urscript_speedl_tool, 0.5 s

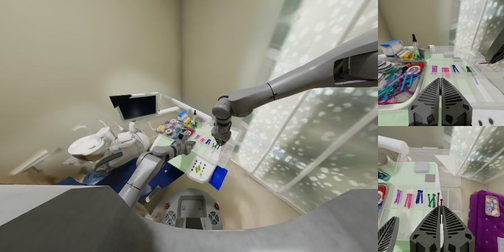R 204 502 488, 19 94 29, 84 0 -54, 5. L 37 552 545, 52 47 71, 81 -1 -59, 2. Base. Camera 586, 0 59 81, 100 0 0

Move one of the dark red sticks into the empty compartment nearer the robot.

speedl(in_tool([-0.018, 0.001, -0.015, 0.00, -0.01, 0.00]), a=5) # right
rq_move(255) # right
speedl(in_tool([0.000, 0.000, 0.000, 0.00, 0.00, 0.00]), a=5) # left
rq_move(254) # left
set_base([0.000, 0.000, 0.000])
